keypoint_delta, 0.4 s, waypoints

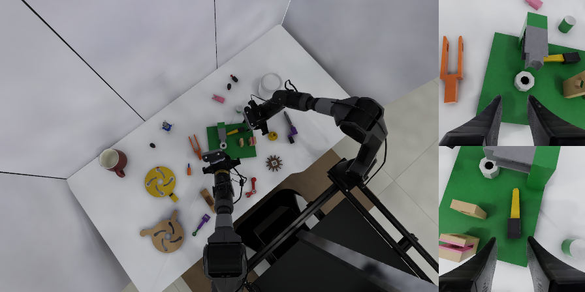R 117 958 279, -47 86 -19, -38 0 93, 32. L 4 959 154, -4 74 67, 96 -17 24, 28. Camera 1022, 0 98 20, 100 0 0

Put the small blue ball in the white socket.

R500500500502500496498500504 L528471491525562380514554384
